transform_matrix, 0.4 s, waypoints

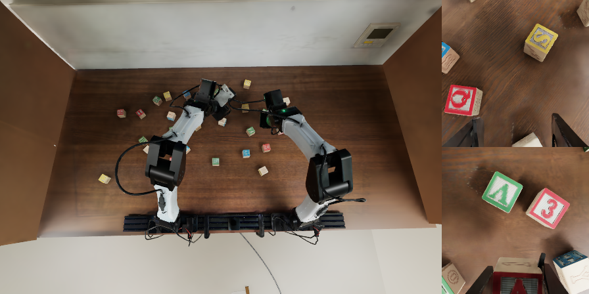R 422 -167 80, 37 -5 -93, -5 -100 3, 29. L 481 28 92, 39 -50 -77, -77 -64 2, 46. Camera 38 53 933, 30 0 -95, -1 -100 0
right matrix: 0.927 -0.054 0.372 0.422 -0.039 -0.998 -0.049 -0.167 0.374 0.031 -0.927 0.080; gripper: 0.029
left matrix: 0.507 -0.768 0.390 0.481 -0.585 -0.639 -0.499 0.028 0.633 0.025 -0.774 0.092; gripper: 0.046

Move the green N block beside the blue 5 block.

right matrix: 0.916 -0.035 0.399 0.411 -0.028 -0.999 -0.023 -0.158 0.400 0.009 -0.917 0.089; gripper: 0.000
left matrix: 0.606 -0.656 0.449 0.526 -0.521 -0.754 -0.400 0.054 0.601 0.008 -0.799 0.092; gripper: 0.045
